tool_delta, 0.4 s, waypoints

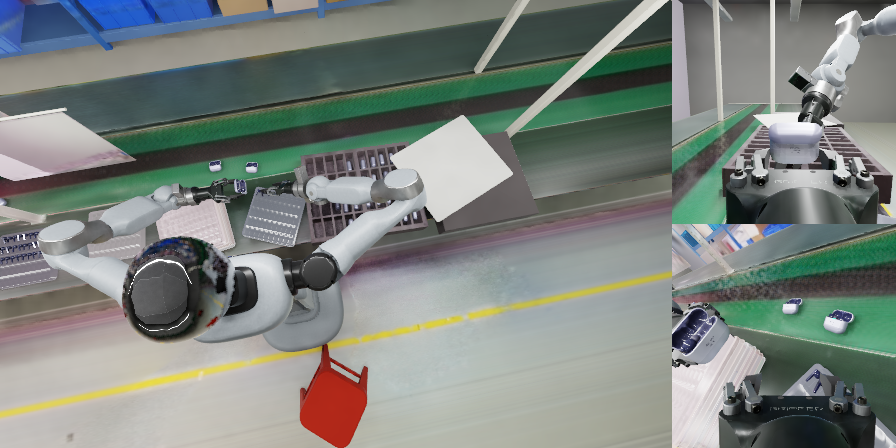R -304 1081 438, -81 53 24, 55 57 61, 68. L -393 1012 408, 98 5 19, 19 0 -98, 58. Camera 1221, 0 97 24, 100 0 0

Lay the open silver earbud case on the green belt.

R516481482518509473501 L500500500500500500489
